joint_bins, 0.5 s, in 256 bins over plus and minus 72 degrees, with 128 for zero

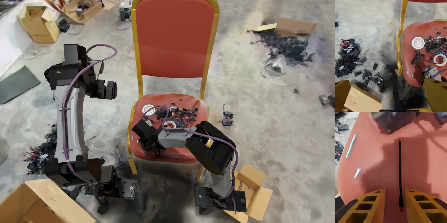R joints 60 108 59 -18 10 26, 222 102 13, 34 24 -91, 54 -84 -2, 25. L joints 13 77 98 -83 5 11, 277 282 317, 48 3 -88, 3 -100 -1, 94. Camera -159 -8 932, 52 4 -85, 10 -99 2

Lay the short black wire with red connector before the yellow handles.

128 127 127 129 128 128 65 128 128 128 128 128 128 255
